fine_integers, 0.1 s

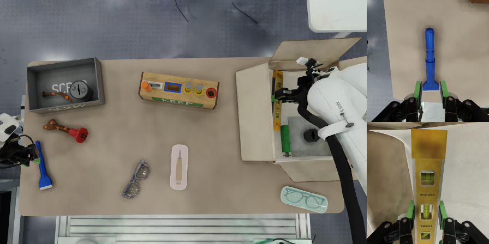R 631 -335 42, 3 43 -90, -8 -90 -44, 40. L 395 544 62, -37 -11 -92, 27 -96 0, 34. Camera 445 -2 904, 11 1 -99, 1 -100 -1
63117,-33466,4196,-26889,1196,-201,3977,39533,54356,6227,29991,4121,-5926,3382

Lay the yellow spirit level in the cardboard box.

63211,-33375,3656,-26854,1233,-267,0,39526,54360,6218,29996,4110,-5917,3433
